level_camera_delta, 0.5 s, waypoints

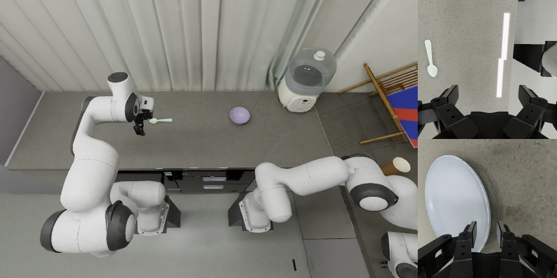R 931 1081 -96, 60 80 3, -80 60 -3, 30. L -309 820 508, 0 100 0, 4 0 -100, 85. Camera 1137, 2 88 47, 100 -2 0

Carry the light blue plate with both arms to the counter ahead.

R518527495500500500486
